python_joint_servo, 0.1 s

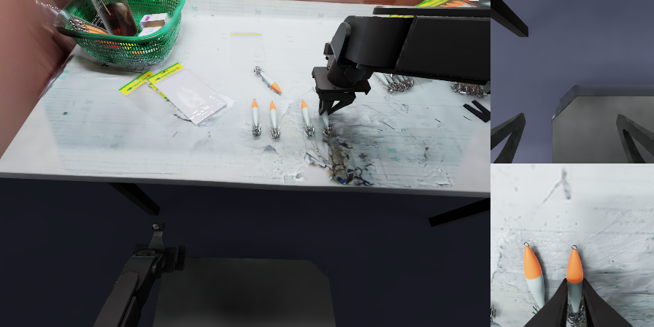R joints -79 33 98 -94 -103 -58 64, 576 -167 21, 0 1 -100, 4 -100 -1, 15. L joints -21 -7 1 76 7 -3 -35, 303 255 -346, 35 -1 -94, -1 -100 1, 99. Torso joints 140. Base. Camera 220 22 400, 48 -1 -88, 2 -100 2
right.servo_j([-1.385, 0.574, 1.711, -1.649, -1.789, -1.019, 1.120])
right.gripper.move(0.015)
left.servo_j([-0.363, -0.125, 0.015, 1.324, 0.118, -0.054, -0.612])
left.gripper.move(0.099)
torso.move(0.140)
base.move(0.000, 0.000, 0.000)

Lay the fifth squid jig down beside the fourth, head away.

right.servo_j([-1.385, 0.572, 1.713, -1.646, -1.789, -1.019, 1.120])
right.gripper.move(0.030)
